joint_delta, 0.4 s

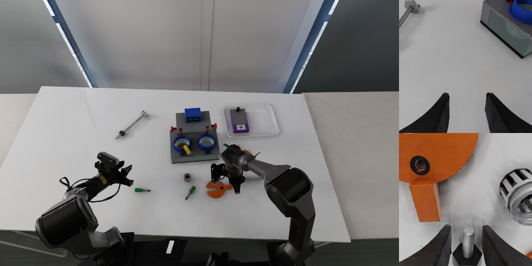R joints 39 112 -65 -11 55 -52, 283 -138 18, 2 -21 -98, 100 9 0, 30. L joints 35 85 -19 88 -48 -43, 287 305 102, 74 -37 -56, -44 -90 0, 36. Camera -107 9 960, 55 1 -84, 4 -100 1

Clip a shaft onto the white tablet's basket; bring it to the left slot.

R495502503496496509486 L500500500500500500501
